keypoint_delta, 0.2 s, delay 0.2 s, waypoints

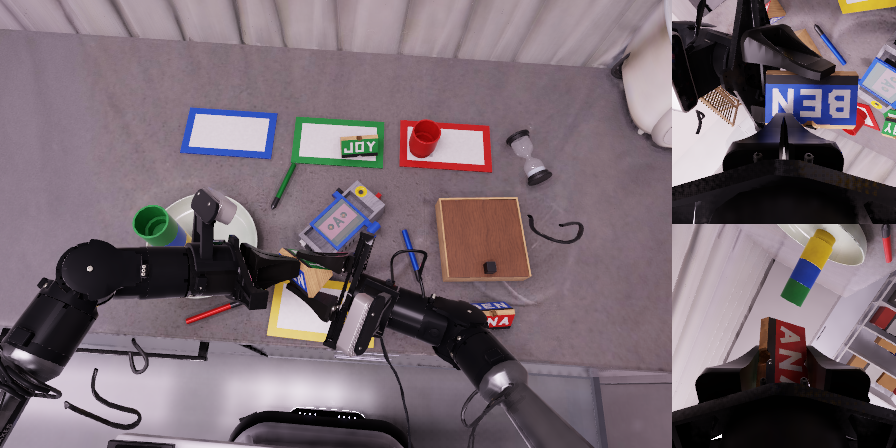R -43 576 148, -92 6 38, -30 48 -83, 41. L -56 534 142, 86 49 17, -49 66 57, 0. Camera 762, 1 94 35, 100 -1 0

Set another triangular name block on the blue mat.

R502506504492528472516488539 L485512507493508503495509504
